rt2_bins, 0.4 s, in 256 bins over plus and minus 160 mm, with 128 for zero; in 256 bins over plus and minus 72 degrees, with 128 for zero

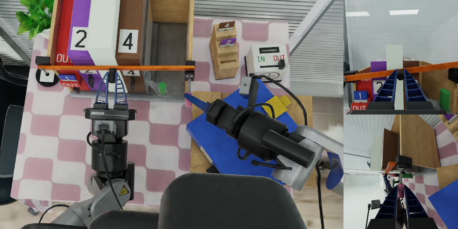R 355 2 247, 52 75 -40, 0 -47 -88, 17. L 399 192 252, 94 0 34, 0 -100 1, 18. Camera 96 33 1106, 25 1 -97, 5 -100 0

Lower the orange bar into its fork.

0 136 128 129 128 128 128 229 128 127 113 128 128 128 226
